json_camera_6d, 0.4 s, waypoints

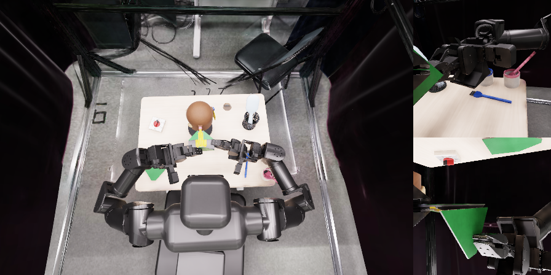R 36 28 1125, -97 -23 8, 1 -34 -94, 2. L -33 67 1052, 87 -5 49, -45 33 83, 0. Camera 1270, 1 -33 -94
{"right": {"position": [0.036, 0.028, 1.125], "rotation": [-0.246, 0.911, -0.331, 0.008, -0.339, -0.941], "gripper": 0.002}, "left": {"position": [-0.033, 0.067, 1.052], "rotation": [0.206, 0.942, -0.264, -0.452, 0.331, 0.828], "gripper": 0.000}}

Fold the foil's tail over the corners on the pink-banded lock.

{"right": {"position": [0.036, 0.028, 1.125], "rotation": [-0.245, 0.911, -0.331, 0.008, -0.340, -0.941], "gripper": 0.000}, "left": {"position": [-0.034, 0.026, 1.062], "rotation": [0.195, 0.948, -0.251, -0.523, 0.317, 0.791], "gripper": 0.000}}
